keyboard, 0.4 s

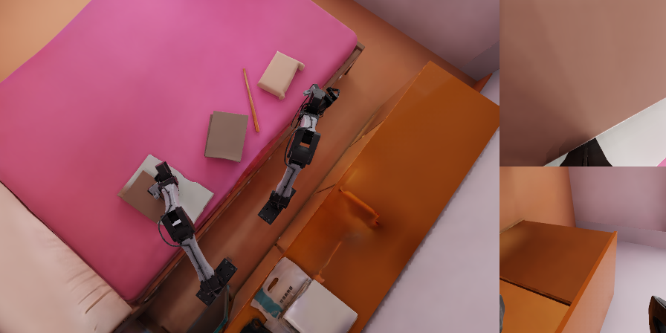R 404 1292 591, 71 44 56, 34 -90 27, 98. L -476 1490 211, -52 84 17, -63 -51 59, 0. Camera 1728, 0 98 19, 100 0 0

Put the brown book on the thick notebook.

L> a17 s24
